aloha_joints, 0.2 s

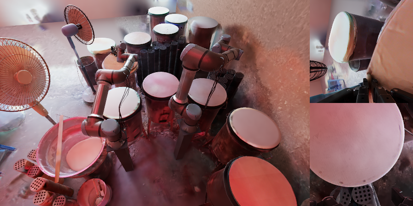R joints 35 -80 95 -105 -90 0, 424 -682 973, 0 0 -100, 82 57 0, 87. L joints 72 -20 29 -140 -51 -126, 1042 273 908, 68 44 -59, -50 -32 -81, 9. Camera -548 115 1823, 62 -14 -77, -22 -98 0
[1.248, -0.347, 0.510, -2.445, -0.883, -2.205, 0.10, 0.612, -1.395, 1.657, -1.834, -1.573, 0.002, 0.99]

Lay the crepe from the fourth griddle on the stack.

[1.249, -0.338, 0.505, -2.452, -0.880, -2.202, 0.00, 0.612, -1.395, 1.657, -1.834, -1.573, 0.002, 1.00]
